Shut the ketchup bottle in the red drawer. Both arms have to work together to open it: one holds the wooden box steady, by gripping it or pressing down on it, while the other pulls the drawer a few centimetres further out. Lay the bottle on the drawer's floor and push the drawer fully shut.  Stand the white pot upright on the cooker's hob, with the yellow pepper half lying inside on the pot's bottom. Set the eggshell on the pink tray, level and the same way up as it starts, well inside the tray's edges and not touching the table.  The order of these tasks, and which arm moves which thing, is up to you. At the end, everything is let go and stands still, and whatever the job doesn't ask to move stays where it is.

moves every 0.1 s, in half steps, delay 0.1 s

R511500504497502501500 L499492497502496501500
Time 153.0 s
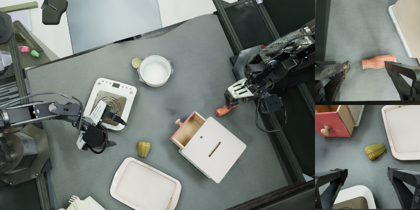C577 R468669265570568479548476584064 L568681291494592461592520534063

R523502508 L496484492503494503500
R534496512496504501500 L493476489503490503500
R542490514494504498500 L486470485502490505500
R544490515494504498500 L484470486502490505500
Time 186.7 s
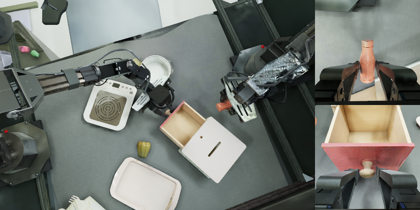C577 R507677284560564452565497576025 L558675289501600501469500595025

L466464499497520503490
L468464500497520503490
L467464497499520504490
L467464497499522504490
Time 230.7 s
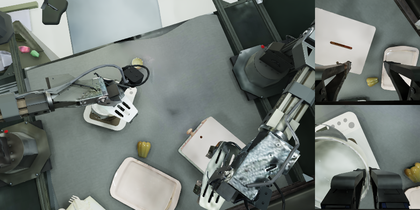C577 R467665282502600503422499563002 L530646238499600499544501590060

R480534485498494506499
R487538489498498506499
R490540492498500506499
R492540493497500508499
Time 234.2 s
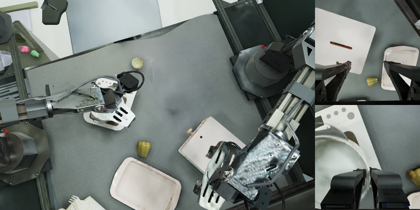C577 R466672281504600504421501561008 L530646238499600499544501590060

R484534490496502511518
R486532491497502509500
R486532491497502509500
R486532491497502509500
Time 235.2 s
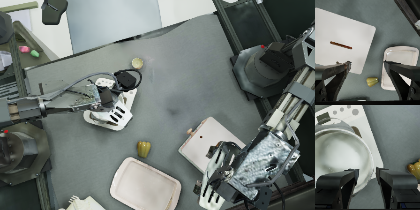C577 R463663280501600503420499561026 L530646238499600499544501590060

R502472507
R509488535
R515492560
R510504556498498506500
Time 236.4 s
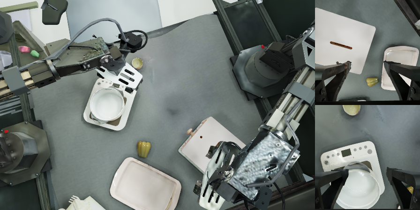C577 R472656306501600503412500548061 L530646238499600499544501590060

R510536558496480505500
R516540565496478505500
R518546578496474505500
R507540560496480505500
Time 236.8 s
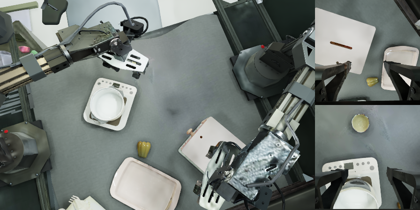C577 R475659316501600503407500536061 L530646238499600499544501590060

R507540553496482505500
R509542548496484505500
R509546548496486505500
R506542544497488503500
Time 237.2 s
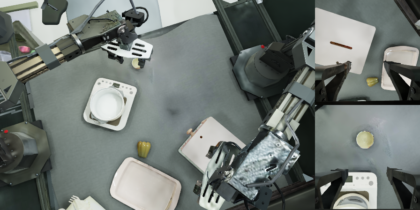C577 R478662324500600503404499528061 L530646238499600499544501590060

R501534528497492503500
R498532518497494503500
R499530515496494505500
R499532516496494505500
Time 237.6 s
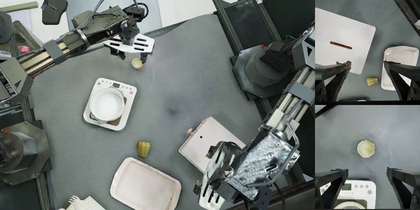C577 R479664328500600503403500524061 L530646238499600499544501590060

R498532518497496503500
R496530518497496503500
R496530518497496503500
R498530518496496505500
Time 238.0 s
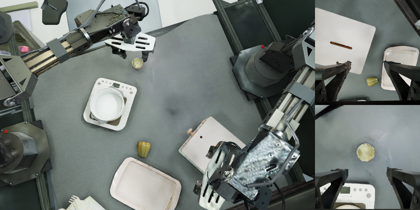C577 R479665330500600503403500523061 L530646238499600499544501590060

R499532516496496505500
R497532516496496505500
R497530516
R494528513
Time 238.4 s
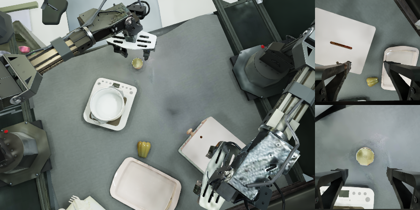C577 R480666332500600502402500521061 L530646238499600499544501590060

R493524508
R494524506
R494524504
R494522504
R494522504
R494524504
R492524506
R492524506
R494524504
R494524504
R494524504
R494522504
R492522506
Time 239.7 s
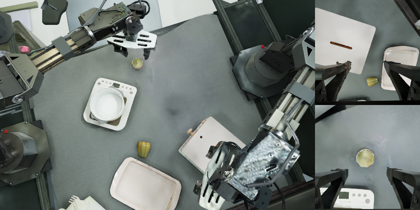C577 R480667332500600502402499521061 L530646238499600499544501590060

R494516504
R494514504
R495516502
R495516502
R495516502
R495516502
R495516502
R495516502
R495516502
R495516502
R495516502
R495516502
R495524502
R497526503
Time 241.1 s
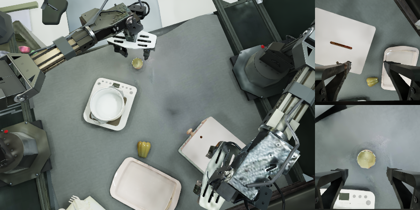C577 R480668333499600502402499521061 L530646238499600499544501590060

R497536503
R496544501
R492554497
R493558496
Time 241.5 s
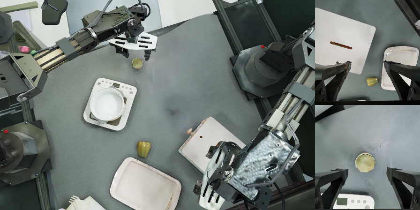C577 R481672333500600502402499521061 L530646238499600499544501590060

R492554497
R493540496
R493536496
R493534496
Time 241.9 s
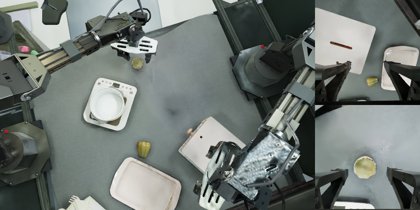C577 R481677334500600502402499521061 L530646238499600499544501590060

R493536496
R492536493
R492534493
R492534493
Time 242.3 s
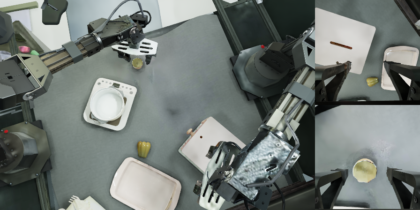C577 R481681334500600502402499521061 L530646238499600499544501590060

R491530495
R493524496
R492522493
R492518493
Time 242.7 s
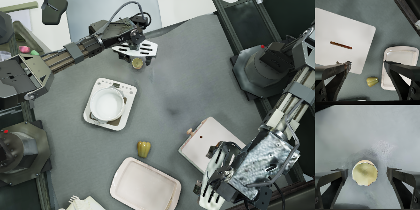C577 R481683334500600502402499521061 L530646238499600499544501590060

R492516493
R493514496
R493514496
R492516493
R492516493
R493514496
R493514496
R493514496
R493514496
R493514496
R493512496
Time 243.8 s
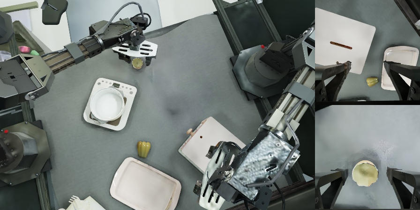C577 R480683334499600502402499521061 L530646238499600499544501590060

R493512496
R493512496
R493512496
R493512496
R494508498
R498504499
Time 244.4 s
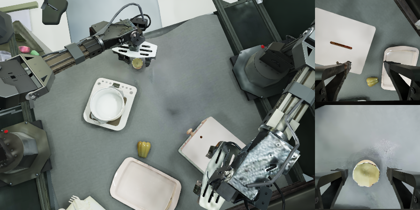C577 R480684333498600501402498521061 L530646238499600499544501590060

hold
hold
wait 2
R501500498500500500460
R501500498500500500460
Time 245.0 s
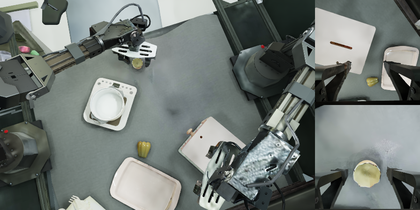C577 R480685333498600501402498520049 L530646238499600499544501590060

R500500500500500500460
R503498499500500500462
R500498500500500500462
R500498500500500500462
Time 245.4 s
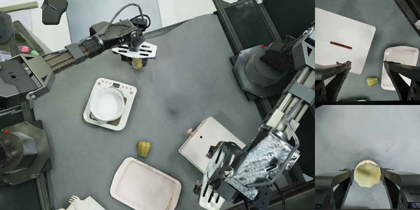C577 R480685333498600501402498520039 L530646238499600499544501590060

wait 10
R502490501
R502484501
R502470501
R505456504
R507448498
